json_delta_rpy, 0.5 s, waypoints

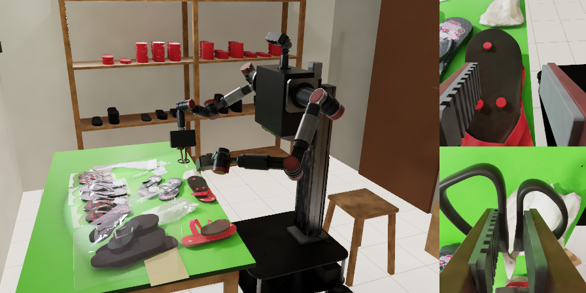R 449 -255 71, 4 36 -93, -100 6 -3, 13. L 426 87 148, -5 -81 -59, -100 6 -1, 34. Camera 953 1674 868, -33 -88 -34, -94 35 0

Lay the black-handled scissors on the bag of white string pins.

{"right": {"position": {"x": -10.0, "y": 176.8, "z": 24.9}, "rotation": {"roll": 0.5, "pitch": 0.4, "yaw": 0.5}, "grip": 0.10}, "left": {"grip": 0.47}}
